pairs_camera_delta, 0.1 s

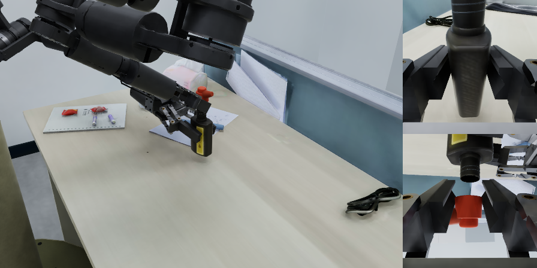R -9 -67 841, 65 25 72, -61 -39 69, 27. L 3 -6 884, 69 56 -45, -70 36 -62, 33. Camera 511, 0 -87 -50

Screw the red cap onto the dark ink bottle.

R: position x=-4 y=+5 z=+6 rotation rx=+0.6 ry=-2.1 rz=-1.3 grip=-16 | L: position x=+1 y=-1 z=-2 rotation rx=-0.1 ry=+0.0 rz=-0.4 grip=-17
